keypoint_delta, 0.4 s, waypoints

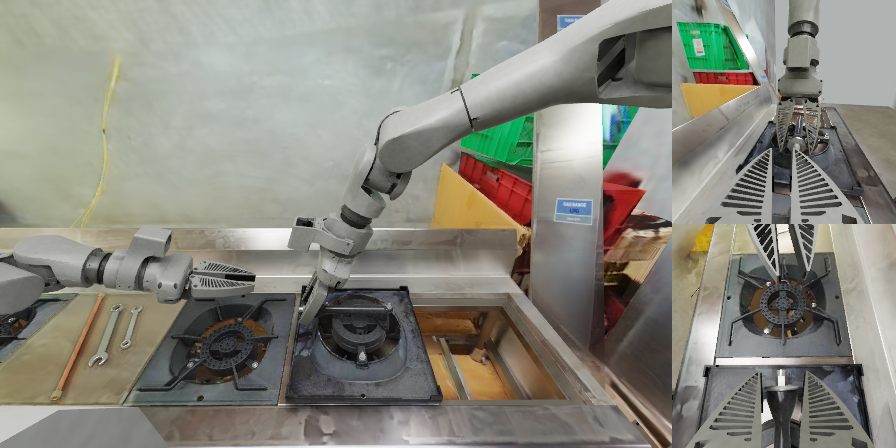R -65 455 418, -40 92 -1, 1 1 100, 54. L -185 391 427, 94 29 17, 17 0 -98, 22. Base. Camera 553, 0 50 86, 100 0 0

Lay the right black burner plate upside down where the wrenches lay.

R506484499500500493499501502 L500500500501500496499500505 B500500500
